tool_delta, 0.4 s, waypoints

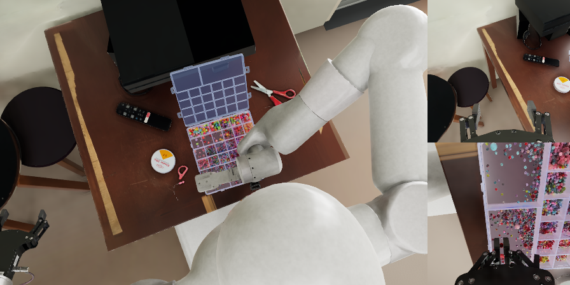R 97 1083 89, 1 100 0, -28 0 96, 5. L -392 824 -19, 0 59 81, 100 1 -1, 71. Camera 1108, 0 99 16, 100 0 0

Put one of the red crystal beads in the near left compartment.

R500503487500500500495
